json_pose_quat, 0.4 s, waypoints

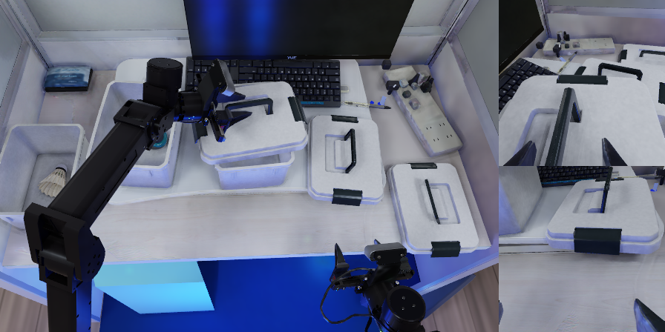R 232 -261 69, 94 15 -30, 12 -98 -14, 87. L 503 -24 203, 27 -91 -33, -96 -29 0, 44. Camera 1 -3 863, 48 -4 -88, -3 -100 3
{"right": {"position": [0.232, -0.261, 0.069], "rotation": [0.090, -0.805, -0.008, -0.586], "gripper": 0.087}, "left": {"position": [0.503, -0.024, 0.203], "rotation": [0.347, 0.653, -0.486, 0.465], "gripper": 0.044}}

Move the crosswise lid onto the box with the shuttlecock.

{"left": {"position": [0.511, -0.035, 0.192], "rotation": [0.340, 0.656, -0.482, 0.471], "gripper": 0.000}}
